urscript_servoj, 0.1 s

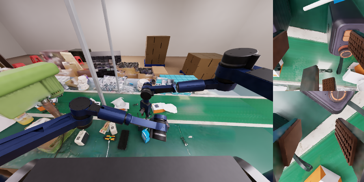R joints 2 79 -75 -85 -74 123, 425 -76 150, 0 -1 -100, 71 71 -1, 39. L joints 0 119 -53 -65 81 67, 366 -91 128, 41 8 -91, -18 98 0, 66. Torso joints 119. Base. Camera 19 1 760, 79 -1 -62, -1 -100 0
servoj([0.0324, 1.3793, -1.3055, -1.4804, -1.2957, 2.1449]) # right
rq_move(123) # right
servoj([-0.0064, 2.0816, -0.9204, -1.1292, 1.4219, 1.1759]) # left
rq_move(32) # left
set_torso([0.119])
set_base([0.000, 0.000, 0.0000])

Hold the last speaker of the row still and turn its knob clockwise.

rq_move(119) # right
rq_move(29) # left
set_base([0.001, 0.010, 0.0000])
